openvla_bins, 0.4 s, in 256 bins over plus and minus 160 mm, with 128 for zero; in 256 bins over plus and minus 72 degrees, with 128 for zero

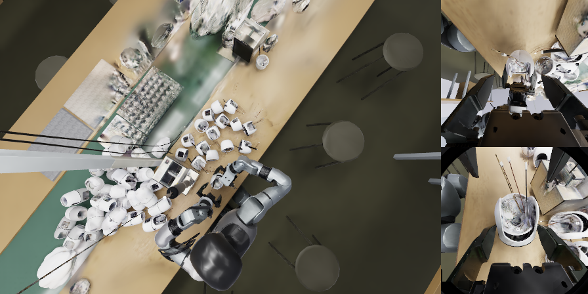R -3 163 923, -61 53 59, -70 -70 -9, 69. L -34 208 864, 29 -37 88, -71 -70 -6, 82. Camera 997, 0 -8 -100

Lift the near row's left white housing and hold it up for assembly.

127 130 127 128 128 128 87 128 128 128 127 128 130 255
